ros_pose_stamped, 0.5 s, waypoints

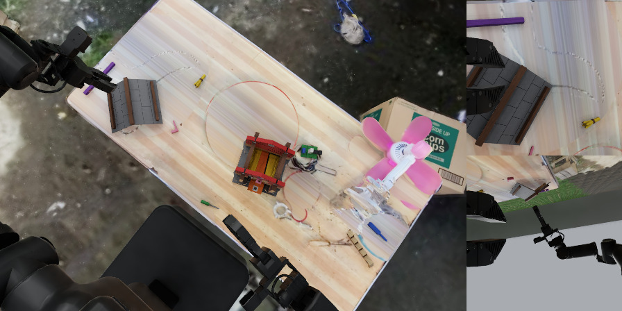R 303 -28 206, 17 98 11, 16 -14 98, 26. L 400 553 123, 29 -9 -95, -19 -98 4, 26. Camera 342 -12 985, 14 11 -98, 62 -78 0
right_pose: {position: {x: 0.3035, y: -0.0281, z: 0.2058}, orientation: {x: -0.118, y: -0.656, z: -0.745, w: 0.002}}
right_gripper: {position: 0.0261}
left_pose: {position: {x: 0.3997, y: 0.5533, z: 0.1231}, orientation: {x: 0.984, y: -0.091, z: 0.149, w: 0.033}}
left_gripper: {position: 0.0259}

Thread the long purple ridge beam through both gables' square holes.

right_pose: {position: {x: 0.3035, y: -0.0283, z: 0.2057}, orientation: {x: -0.117, y: -0.657, z: -0.745, w: 0.002}}
left_pose: {position: {x: 0.3978, y: 0.6752, z: 0.0756}, orientation: {x: 0.991, y: -0.005, z: 0.134, w: 0.006}}
left_gripper: {position: 0.0257}
